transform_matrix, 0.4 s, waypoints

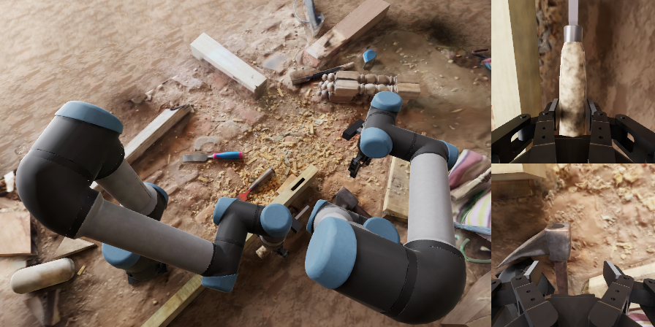R 254 -396 178, -21 -2 -98, 64 -76 -12, 75. L 10 -61 119, 0 1 -100, -74 -67 -1, 31. Camera -189 1 1053, 48 1 -88, -3 -100 -2
right matrix: 0.741 0.636 -0.215 0.254 0.648 -0.762 -0.021 -0.396 -0.177 -0.124 -0.976 0.178; gripper: 0.075
left matrix: 0.670 -0.742 -0.002 0.010 -0.742 -0.670 0.010 -0.061 -0.009 -0.006 -1.000 0.119; gripper: 0.031

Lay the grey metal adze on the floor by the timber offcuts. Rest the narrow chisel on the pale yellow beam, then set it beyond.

right matrix: 0.741 0.636 -0.215 0.272 0.648 -0.762 -0.017 -0.392 -0.175 -0.127 -0.976 0.197
left matrix: 0.669 -0.743 -0.003 -0.045 -0.743 -0.669 0.009 -0.074 -0.009 -0.004 -1.000 0.045; gripper: 0.000
